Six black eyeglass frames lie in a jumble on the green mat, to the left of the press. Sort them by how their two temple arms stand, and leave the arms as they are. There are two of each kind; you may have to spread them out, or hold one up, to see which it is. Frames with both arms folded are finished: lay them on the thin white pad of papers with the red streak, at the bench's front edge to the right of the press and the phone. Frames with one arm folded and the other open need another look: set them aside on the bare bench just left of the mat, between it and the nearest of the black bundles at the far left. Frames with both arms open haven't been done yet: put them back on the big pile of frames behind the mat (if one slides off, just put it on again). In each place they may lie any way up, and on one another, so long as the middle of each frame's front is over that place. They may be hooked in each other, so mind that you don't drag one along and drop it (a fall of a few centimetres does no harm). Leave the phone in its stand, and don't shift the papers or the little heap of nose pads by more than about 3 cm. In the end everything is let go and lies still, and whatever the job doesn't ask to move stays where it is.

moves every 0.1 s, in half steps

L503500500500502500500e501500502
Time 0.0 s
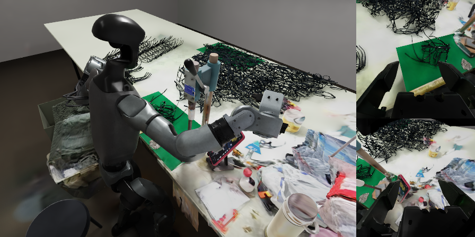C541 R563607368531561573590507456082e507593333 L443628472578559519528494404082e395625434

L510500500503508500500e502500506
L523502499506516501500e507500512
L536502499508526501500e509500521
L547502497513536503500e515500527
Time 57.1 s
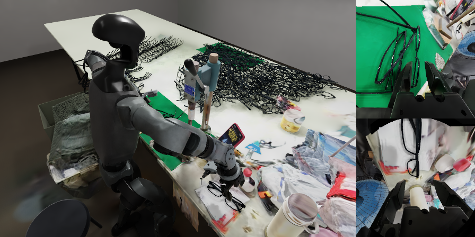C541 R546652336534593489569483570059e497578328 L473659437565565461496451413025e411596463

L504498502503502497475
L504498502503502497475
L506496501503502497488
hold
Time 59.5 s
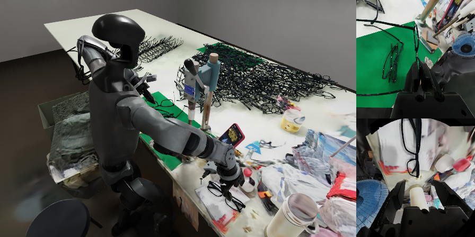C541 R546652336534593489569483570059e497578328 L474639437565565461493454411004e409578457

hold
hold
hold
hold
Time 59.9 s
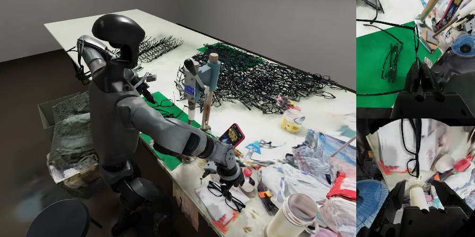C541 R546652336534593489569483570059e497578328 L474639437565565461494453412004e409578457

hold
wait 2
L503500503502500499497e501502502
L509498511503502495497e501506504
L518496522509506490497e501514507
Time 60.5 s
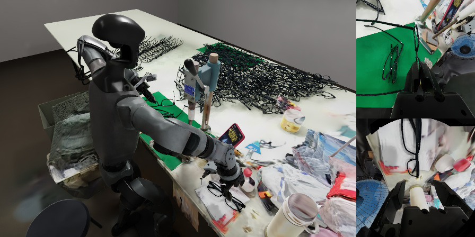C541 R546652336534593489569483570059e497578328 L475638438566564461493453412004e409578457

L528494537518510485497e502520512
L535492549526512481497e504526515
L541492559532514479497e507530518
L549488571536514475497e511534519
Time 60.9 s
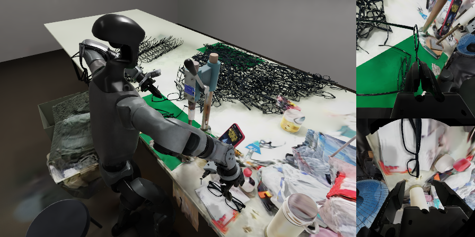C541 R546652336534593489569483570059e497578328 L482636446572559465481467407004e410583460

L553486583542512476497e518536522
L558480592545510476497e524538522
L565472600548508476497e529542523
L571464607552504475497e536542522
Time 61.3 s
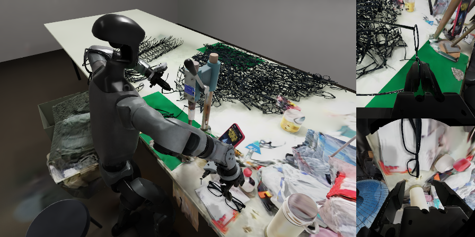C541 R546652336534593489569483570059e497578328 L491634458578556471473489404004e413590463

L572458612553500477497e543538521
L570456616552496481497e551534520
L567456616550492485497e558530517
L563458614546488490497e563526513
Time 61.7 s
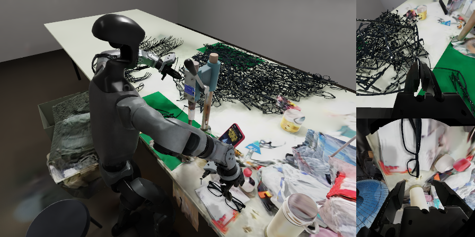C541 R546652336534593489569483570059e497578328 L506628478585552488472523407004e424597467

L558458610543484493497e567520509
L554460603539482496497e571516504
L549464594534480500497e572508500
L543468584528480505497e574502496
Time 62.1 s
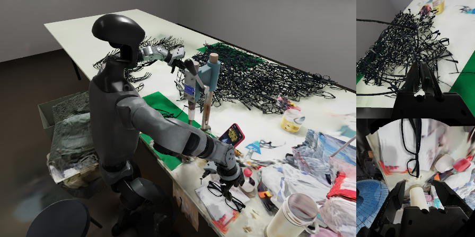C541 R546652336534593489569483570059e497578328 L515624491585552502478540411004e435601468

L537474573523480509497e573496491
L531480563521480513497e569492487
L525486549518482516497e566486482
L522490536516484516497e561484480
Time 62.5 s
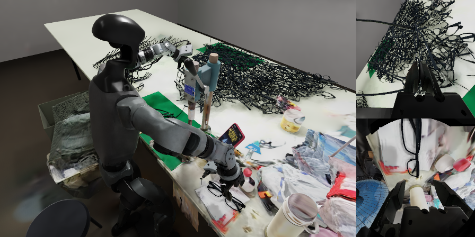C541 R546652336534593489569483570059e497578328 L522623501579559518483549414004e449600465

L519490526513484518497e555480478
L515492518513486518497e550480476
L510492512510488518497e543480477
L506492508510492515497e535482479
